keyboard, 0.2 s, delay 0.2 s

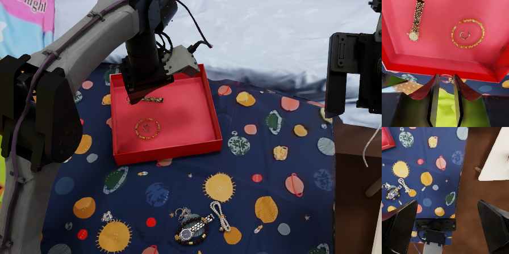R 244 402 294, 6 87 49, 99 -1 -12, 87. L -125 609 489, 2 100 5, 28 4 -96, 20. Camera 708, 0 83 55, 100 0 0

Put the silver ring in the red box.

L> f23 w1 k1 e1 j1 x20
